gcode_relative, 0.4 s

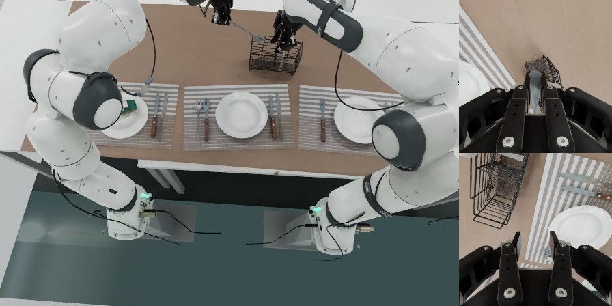R 517 -123 247, 0 28 -96, -95 -29 -8, 41. L 585 54 279, 20 -17 -96, 91 -32 25, 14. Camera -184 -3 1022, 35 2 -94, 7 -100 1

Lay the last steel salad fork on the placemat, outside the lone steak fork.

T1 G91 G1 X13.9 Y18.0 Z9.5 A0.9 B1.8 C-5.0 S40.5
T2 G91 G1 X-11.8 Y15.4 Z-4.3 A-1.7 B5.3 C7.6 S0.0
